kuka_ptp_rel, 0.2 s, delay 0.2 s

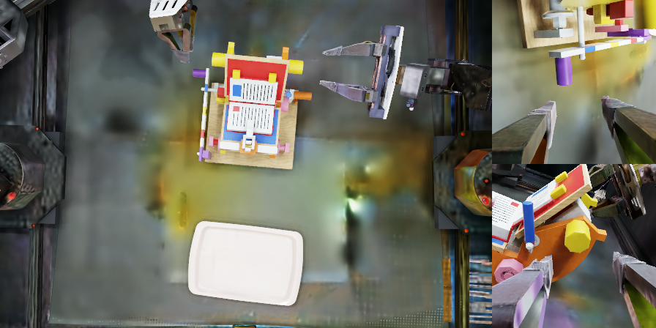R joints -58 6 61 -54 -77 -6, 188 -134 157, 7 100 -1, 92 -6 39, 43. L joints 50 33 -13 -37 96 54, 229 113 112, -68 -21 -70, -73 8 68, 32. Camera -6 -4 846, 4 1 -100, 1 -100 -1

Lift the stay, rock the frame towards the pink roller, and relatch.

R: PTP_REL {A1 -7.36, A2 -6.20, A3 0.92, A4 -7.43, A5 -1.47, A6 6.24}
R: GRIP(43.8)
L: PTP_REL {A1 1.65, A2 -5.09, A3 3.55, A4 0.58, A5 2.18, A6 0.48}
L: GRIP(32.9)
